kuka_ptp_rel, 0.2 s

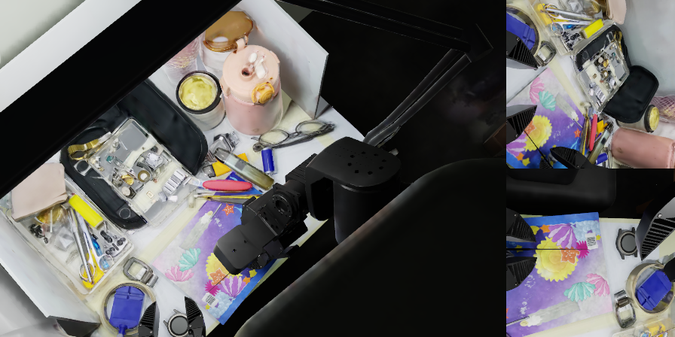R joints 9 -21 40 -103 45 31 58, 218 -31 45, 0 43 -90, 100 -2 -1, 16. L joints 2 56 -72 -107 34 -5 31, 230 111 95, 65 -44 -62, -56 -83 0, 41. Camera 144 26 1007, 17 -16 -97, -68 -74 0

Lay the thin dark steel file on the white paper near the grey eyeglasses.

R: PTP_REL {A1 -0.23, A2 0.23, A3 0.23, A4 0.50, A5 -0.01, A6 -0.10, A7 -0.28}
R: GRIP(15.3)
L: PTP_REL {A1 0.02, A2 0.01, A3 -0.01, A4 0.04, A5 -0.05, A6 -0.09, A7 -0.06}
L: GRIP(42.0)
